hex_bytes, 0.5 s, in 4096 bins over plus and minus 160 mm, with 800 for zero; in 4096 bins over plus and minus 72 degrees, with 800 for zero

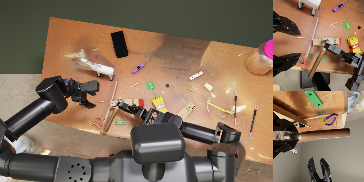R -83 1221 333, -87 24 44, -20 -97 15, 19. L -215 1136 337, 34 94 2, 4 1 -100, 54. Camera 1315, 1 95 32, 100 -1 0

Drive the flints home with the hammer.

7FC77C8218007FF7FCFFF800800800800800800782
